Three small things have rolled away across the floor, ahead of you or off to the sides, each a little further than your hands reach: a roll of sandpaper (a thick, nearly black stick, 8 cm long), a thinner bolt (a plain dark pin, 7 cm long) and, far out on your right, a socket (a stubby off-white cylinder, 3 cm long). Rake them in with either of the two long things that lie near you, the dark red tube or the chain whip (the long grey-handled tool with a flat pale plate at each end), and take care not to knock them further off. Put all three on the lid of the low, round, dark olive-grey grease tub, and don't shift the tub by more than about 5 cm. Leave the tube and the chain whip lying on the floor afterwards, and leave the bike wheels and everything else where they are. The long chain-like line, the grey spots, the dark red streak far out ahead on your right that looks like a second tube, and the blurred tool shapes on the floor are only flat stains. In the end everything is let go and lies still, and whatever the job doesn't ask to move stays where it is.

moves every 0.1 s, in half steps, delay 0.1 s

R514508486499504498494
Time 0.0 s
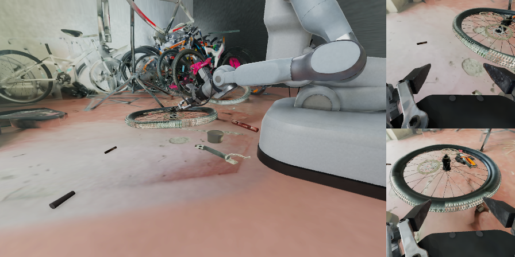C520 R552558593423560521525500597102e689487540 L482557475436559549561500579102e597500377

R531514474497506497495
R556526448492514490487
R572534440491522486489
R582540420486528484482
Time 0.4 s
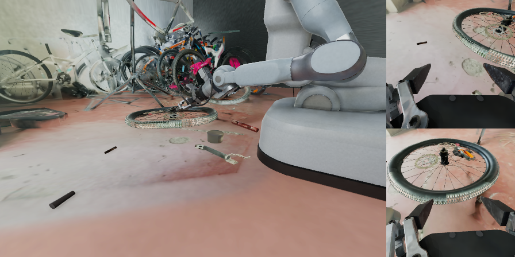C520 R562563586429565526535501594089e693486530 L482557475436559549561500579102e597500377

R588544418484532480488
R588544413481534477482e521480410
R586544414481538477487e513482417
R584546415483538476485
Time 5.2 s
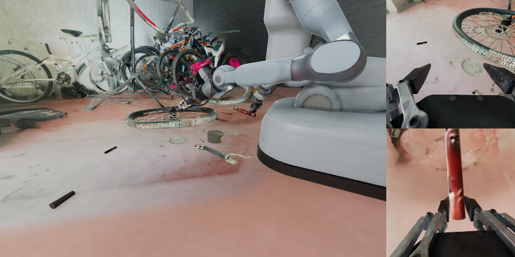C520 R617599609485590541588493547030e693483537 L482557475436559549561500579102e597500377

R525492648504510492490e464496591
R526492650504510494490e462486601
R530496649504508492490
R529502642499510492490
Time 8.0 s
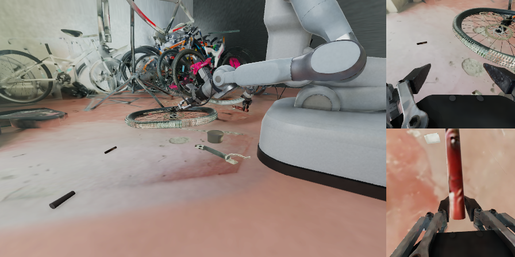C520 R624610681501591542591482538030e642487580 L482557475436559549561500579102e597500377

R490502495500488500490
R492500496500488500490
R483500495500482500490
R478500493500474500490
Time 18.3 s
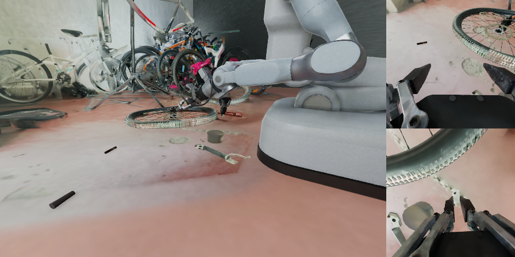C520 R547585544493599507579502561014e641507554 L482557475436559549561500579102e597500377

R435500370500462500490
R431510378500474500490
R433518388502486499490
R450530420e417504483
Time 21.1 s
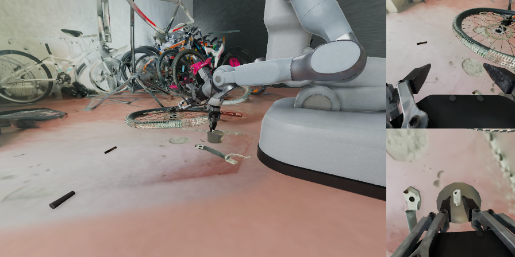C520 R529599513491599505566502575025e614507554 L482557475436559549561500579102e598500376

R500478500 L520510491499500498493
R500456500 L539520484497502497493
R503442514 L572538470492504490481
R508442529 L593548463489506487484
R528452566501500502510e532466565 L610558457485508482475
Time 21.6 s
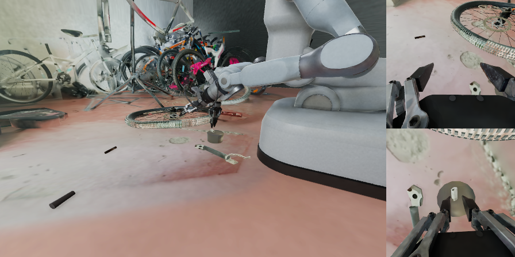C520 R531590516492600506566501575025e617504559 L494564470440564548563500578084e602495372

R541458592501500502510e548454583 L615562455482508479482e520450455
R550468618503500501519 L614564455481510477475e511456458
R554474615501498502514 L615568459481512475483
R557480620500500500519 L612572458481510477489
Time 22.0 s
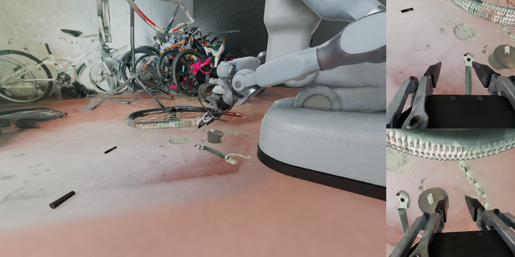C520 R541584538491599506566501575044e628495573 L516577460455579542568500573056e606487365

R561486616500500500513 L609576459482508479500
R555490614501500502517e563426558 L599586463485508482500
R559492611500500500512e559424551 L590592468486506484500e488496491
R547494590502500499511 L560582479492504488500e482508498
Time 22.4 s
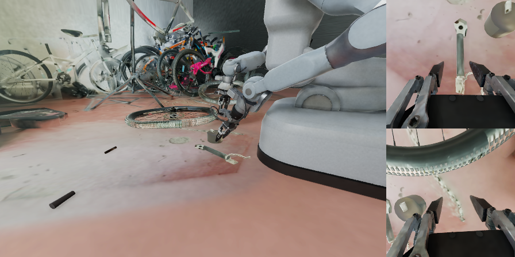C520 R553582561491599505566502575064e641482584 L536593453467588535571499570053e608484363

R534496564502500499506 L530568494496504495500
R517500530 L508538499
R507500513 L506516500
hold
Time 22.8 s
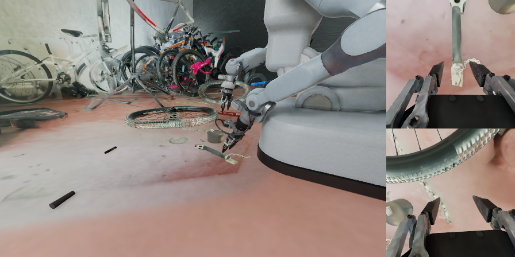C520 R557582569491599506566501575069e646476587 L539602452470589533572499569053e605486364

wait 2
L494514513500498500500
L488528526
L484536527500498500500
L484540521
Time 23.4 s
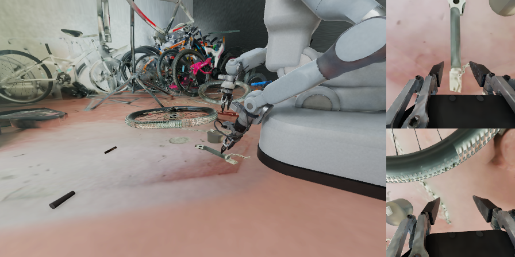C520 R557582569491599506566501575069e646476587 L537606456469589533572499570053e605490367

L488536515
L491530512
L494520506
L496514506e484508502
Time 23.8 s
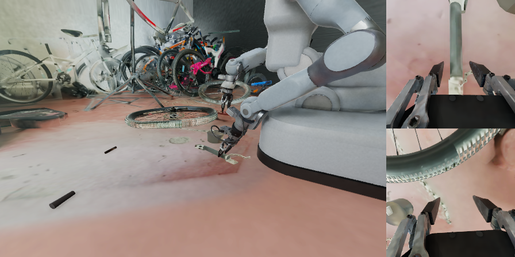C520 R557582569491599506566501575069e646476587 L535612458469589533571499570053e602494371

L499506503500498500460e486502496
L500502500500500500460
L500502500500500500460
L500502500500500500475
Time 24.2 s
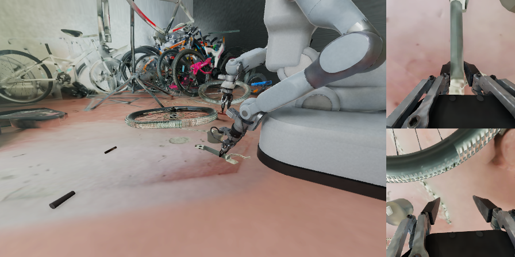C520 R557582569491599506566501575069e646476587 L535612459469589533571499570026e600495371

L500500500500500500475
L500500500500500500475
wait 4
L483486493504500505490
L466472487509500507490
L424462472510496511490
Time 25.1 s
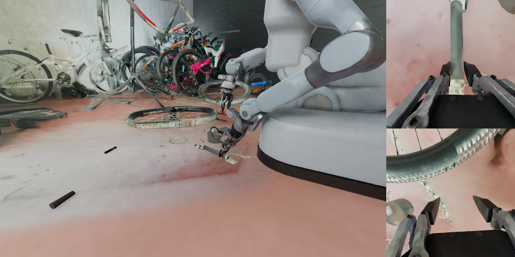C520 R557582569491599506566501575069e646476587 L533611457467588535571498570026e599494369

L391460462510494511490
L367464454510484511490
L357470449510474509490
L359478448508466506490
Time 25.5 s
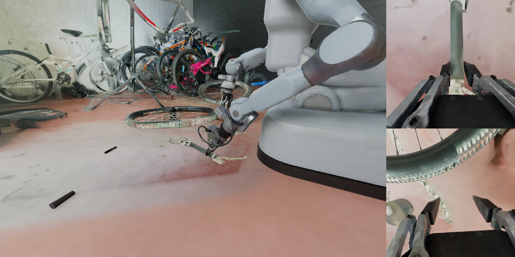C520 R557582569491599506566501575069e646476587 L510605449459583538564497577026e595493367

L358482447508464506490
L357484449508460504490
L357486445506458500490
L356486447506454498490
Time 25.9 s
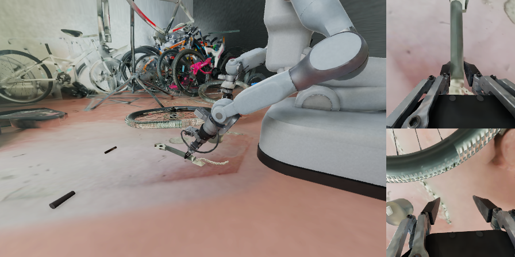C520 R557582569491599506566501575069e646476587 L484604438450582529540492591026e589500374

L355486445506454498490
L357488449508454497490e426538554
L355488445505454496490e411530553
L357490445504456494490
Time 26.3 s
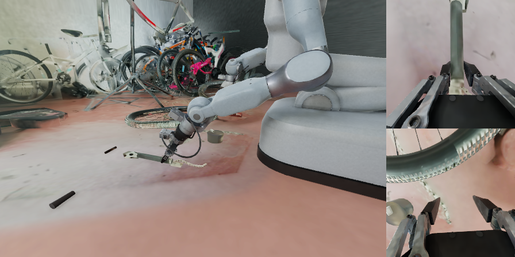C520 R557582569491599506566501575069e646476587 L458603428447583514508488599026e577508386

L356490447507456495490
L359494448508458493490
L362496447507462491490e364486546
L364496446508466493490e353466535
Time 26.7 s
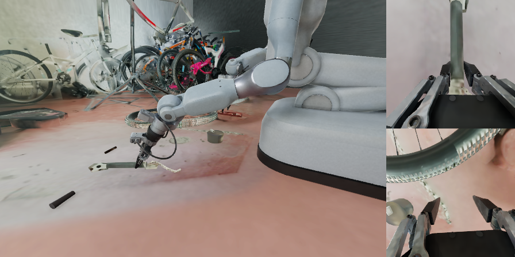C520 R557582569491599506566501575069e646476587 L431604418450586504478483596026e554509399

L367498441504472494490
L400502457504480494490
L425500469504488494490
L462500482501494497490
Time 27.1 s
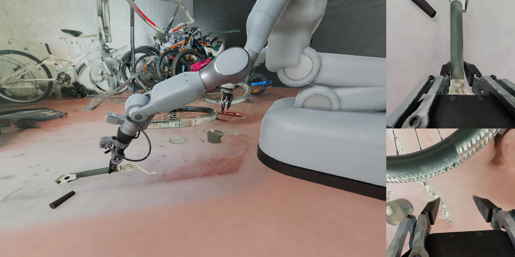C520 R557582569491599506566501575069e646476587 L410604410453588500464481591026e532502405

L483496489
hold
L496496499
L494494502
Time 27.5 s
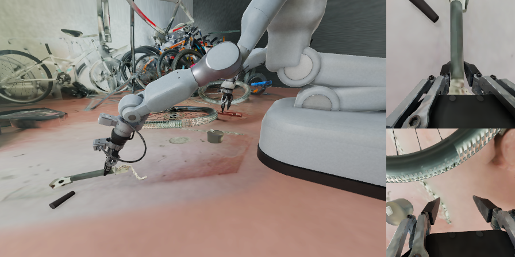C520 R557582569491599506566501575069e646476587 L409604408454589499463481591026e527499407

L494494502
L494494502
L496496499
hold
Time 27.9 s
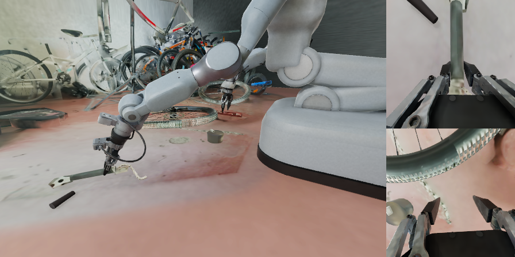C520 R557582569491599506566501575069e646476587 L409604408453588499463481591026e527499407

hold
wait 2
L499518503500498500490
L499540504500494500490
L506544500501494497490
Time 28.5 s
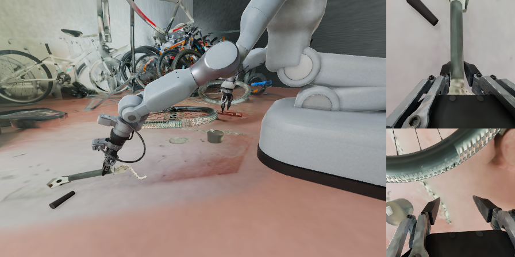C520 R557582569491599506566501575069e646476587 L407606408452587498461481590026e525498408

L512538492
L507520478499492498490
L508508474499488498490
L509504478499486498490
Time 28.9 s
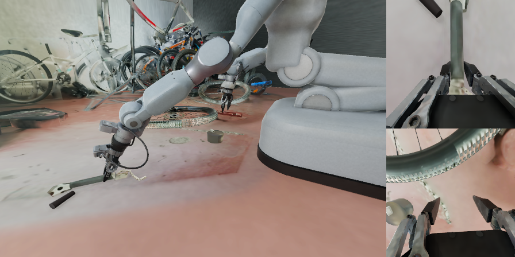C520 R557582569491599506566501575069e646476587 L408611406453588496457481588026e521496411

L509504478500484500490
L509504482502484499490
L509504484502484499490
L514502474500476500490
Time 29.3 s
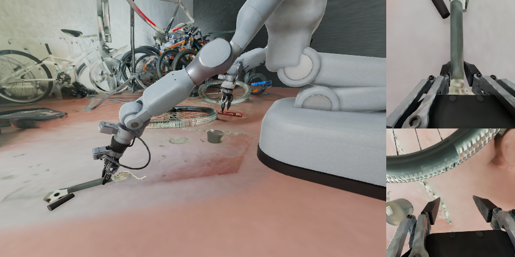C520 R557582569491599506566501575069e646476587 L409611401454588490447481583026e521496412

L518504466500468500490
L523504464502462499490
L527504463501460497490
L528502467502462499490
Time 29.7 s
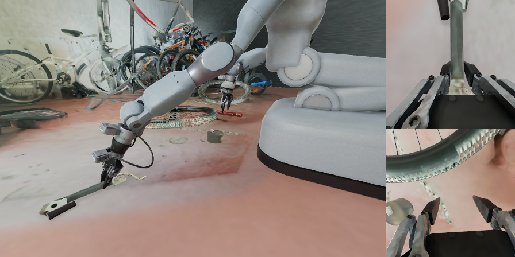C520 R557582569491599506566501575069e646476587 L413611393458588478428482567026e522497413

L531502468502460499490
L534504469502460499490
L535504473502460499490
L538504476502460499490
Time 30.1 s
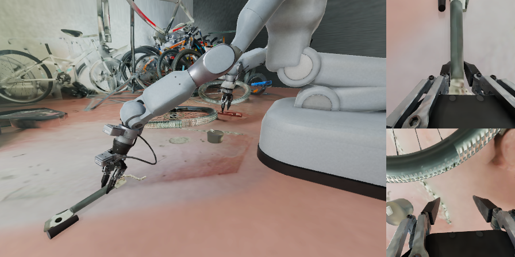C520 R557582569491599506566501575069e646476587 L419610385466588468412481543026e523498416

L541506479502462499490
L548506481502466499490
L552502484500470500490
L564502484500478500490
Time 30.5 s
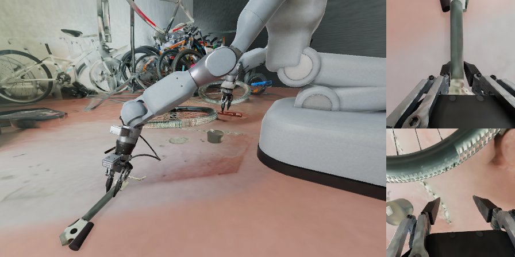C520 R557582569491599506566501575069e646476587 L428610381475588460404481519026e527501417

L572504487500484500490
L571502485500490500490
L567500487500492500490
L554500489500494500490
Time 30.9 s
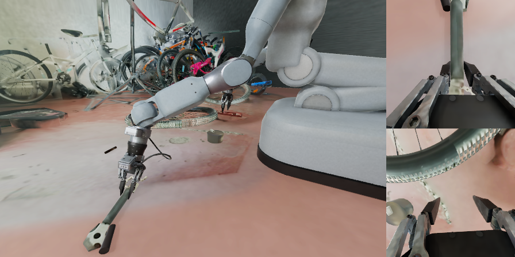C520 R557582569491599506566501575069e646476587 L442611379479588458402481510026e539508417

L544500493500494500490
L532500495
L526502495e527508480
L516502497e514504480
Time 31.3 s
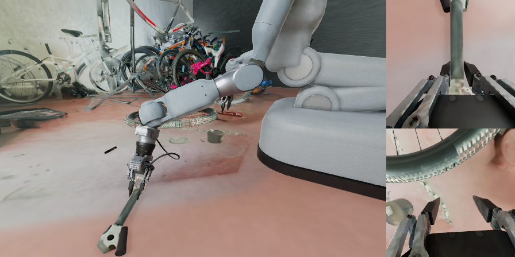C520 R557582569491599506566501575069e646476587 L448611378480589458402481507026e547511416

L509502495
L504502499
hold
L504502499
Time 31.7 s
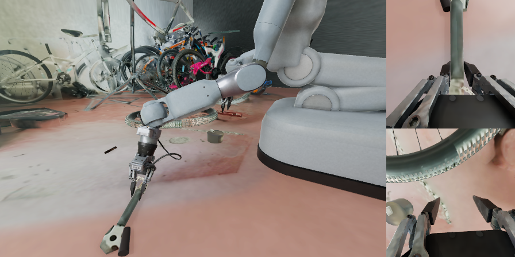C520 R557582569491599506566501575069e646476587 L449611378480588458402481508026e548511414

L504502499
hold
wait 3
L495478504492496501490
L488456508484496502490
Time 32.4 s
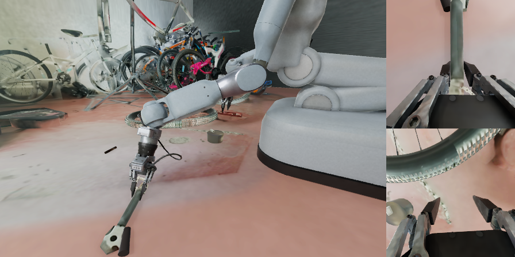C520 R557582569491599506566501575069e646476587 L450610377481587455402482506026e548512415

L475428549482502502490
L471414580480508503490
L471422616485524505490
L479436633489536506490e534512507
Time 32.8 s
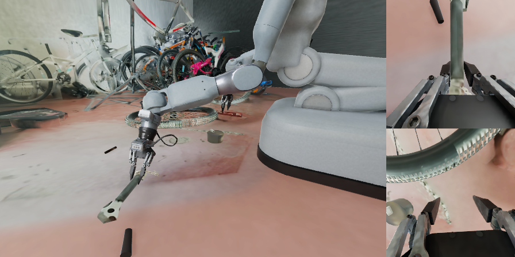C520 R557582569491599506566501575069e646476587 L446595390476580445403482515026e550513419

L490454639492546503490e543512489
L491464641494554502490
L491474643499558503490
L493482641503560501490
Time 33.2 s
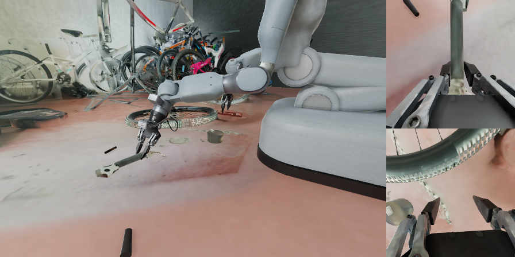C520 R557582569491599506566501575069e646476587 L444588418457578454415482549026e557514417

L492490632504558499490e509498461
L491494629504558499490e490494455
L486496622501560497490
L487504626504560494490
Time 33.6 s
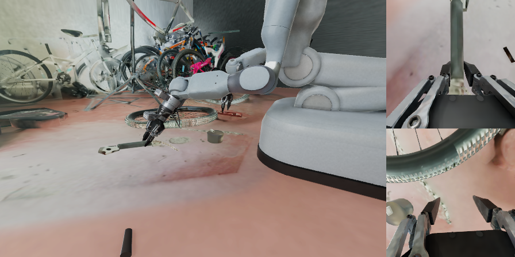C520 R557582569491599506566501575069e646476587 L442587444444580478443482580026e557514412

L481510626506558492490
L472512625504556492490
L462524626503556490490e417474511
L455534624502554489490e399466525
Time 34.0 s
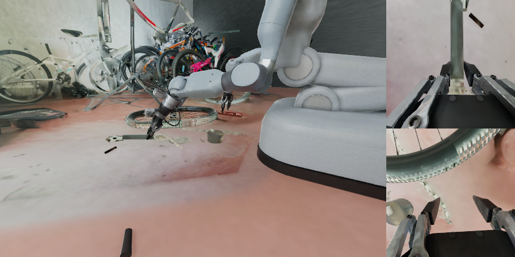C520 R557582569491599506566501575069e646476587 L439591471447584505479481596026e547510413

L434544602500548489490
L423554587500542489490
L427550545497528491490
L438544516497516491490
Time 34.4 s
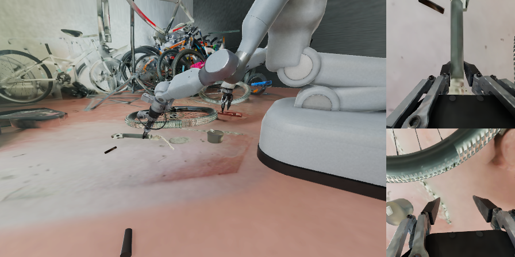C520 R557582569491599506566501575069e646476587 L426600489457588521508480598026e529502422

L465526502496506495490
L487508494
Le493496498
L500498506
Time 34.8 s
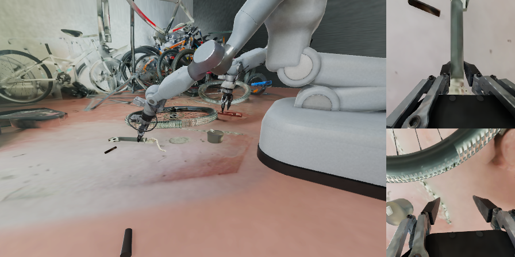C520 R557582569491599506566501575069e646476587 L422604489460589521510482598026e521497429

L495496504
L493494505
L498496505
L499498504
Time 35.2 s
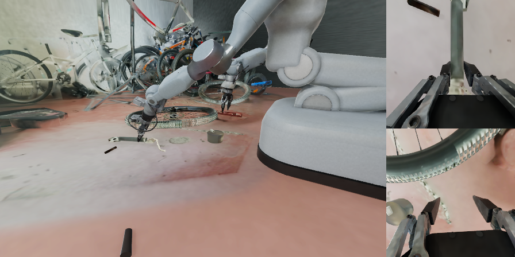C520 R557582569491599506566501575069e646476587 L421604489459589521510482598026e520496429

hold
hold
hold
hold
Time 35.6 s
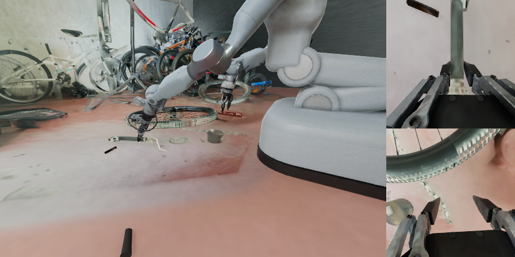C520 R557582569491599506566501575069e646476587 L421603490459589521510482598026e520496430

hold
L502522499502502499490
L501544497502504499490
L500544483
L496534472
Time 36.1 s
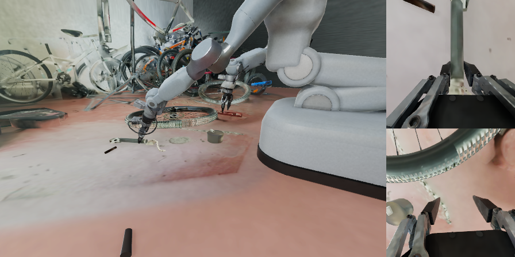C520 R557582569491599506566501575069e646476587 L422609490460589523513480597026e519494433

L490516472497492499490
L491506476497488499490
L493502475500484500490
L494502470500480500490
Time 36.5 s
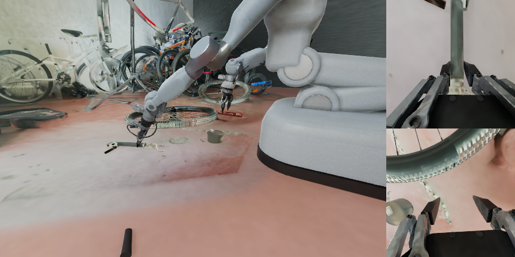C520 R557582569491599506566501575069e646476587 L419611485458589519505481598026e518493436

L496502472500478500490
L495502474500476500490
L497502467500468500490
L499502460502462499490
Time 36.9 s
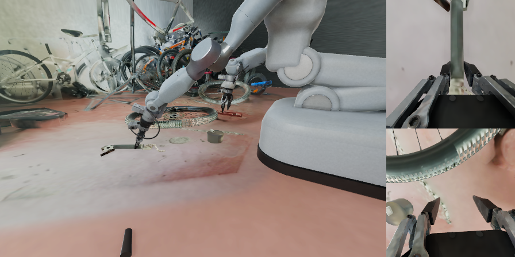C520 R557582569491599506566501575069e646476587 L418611479455589510487482597026e520495436

L504502456502460499490
L505502456500460500490
L511502460502458499490
L513502459502458499490
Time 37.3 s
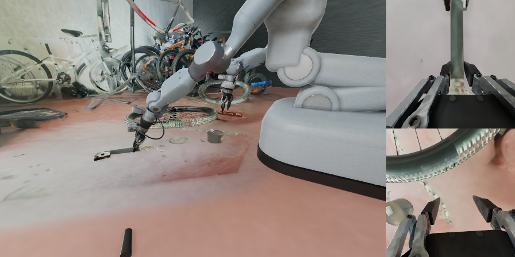C520 R557582569491599506566501575069e646476587 L418611469454589497458481589026e521496437

L516502456501458497490e501500504
L519502457499458498490e499498504
L519500457498462501490
L524502460500462500490
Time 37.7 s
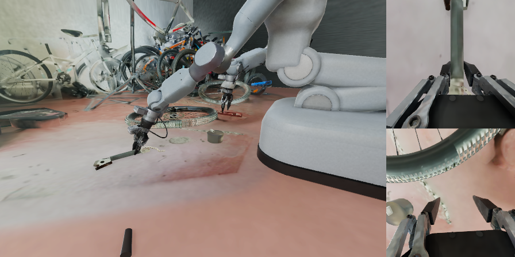C520 R557582569491599506566501575069e646476587 L421610460457589483433481572026e523497437

L537504459500468500490
L545504459500474500490
L557504452500482500490
L562500446500488500490
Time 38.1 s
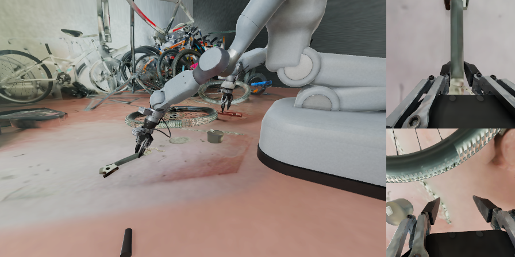C520 R557582569491599506566501575069e646476587 L430611452462589475420482557026e529502432

L560500453502492499490
L554498462503492501490
L544498469501494502490
L535500473500496500490e523510458
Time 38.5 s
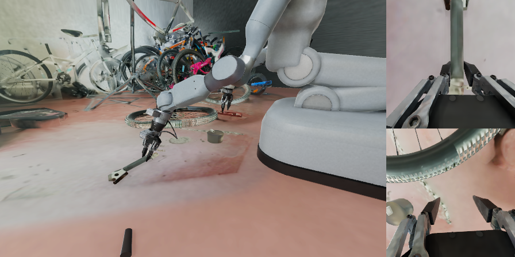C520 R557582569491599506566501575069e646476587 L442611444463589473417481552026e538508421

L521498482e509502467
L515498482
L506498494494510496490
L497498499491520493490
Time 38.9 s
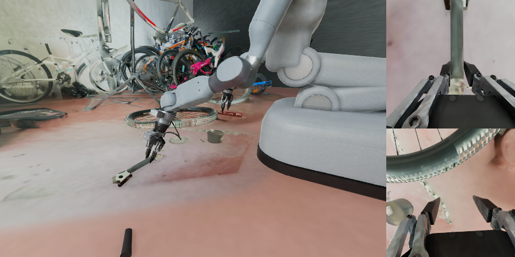C520 R557582569491599506566501575069e646476587 L445611442465590473417483553026e540508416

L486496503486534490490
L484498502483542487490
L485502499485536488490
L486506496488528491490
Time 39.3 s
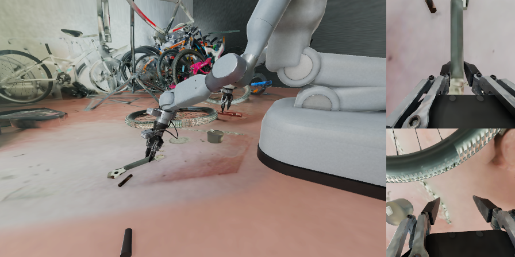C520 R557582569491599506566501575069e646476587 L443611444465590474432495573026e537507415

L492504494492516496490
L497500492496506499490
L499500492
L500500494
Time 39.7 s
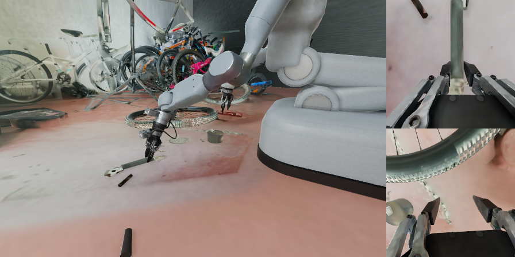C520 R557582569491599506566501575069e646476587 L442611444465590474437498578026e535506416

L500500494
L500500494
L501500496
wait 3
L499500498500500500518
